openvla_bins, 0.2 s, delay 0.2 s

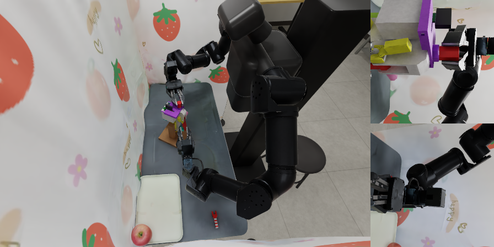R -30 -100 863, 28 90 -33, -96 24 -16, 22. L -6 37 888, -10 -80 60, 100 -8 5, 25. Camera 956, 0 -56 -83

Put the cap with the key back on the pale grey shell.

124 126 129 128 128 128 0 128 128 128 128 128 128 59
